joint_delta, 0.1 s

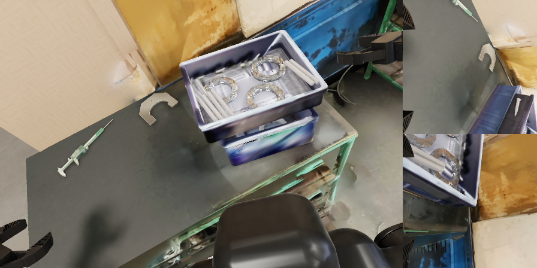R joints 29 -96 -45 -101 -104 40 14, 556 -353 267, 74 50 -45, 45 -87 -22, 94. L joints 70 51 110 -117 53 52 -73, 268 531 280, 69 -42 -58, -52 -85 0, 94. Camera -3 -1 875, 56 12 -82, -16 -95 -25

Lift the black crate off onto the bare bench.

R512400521550390493430500
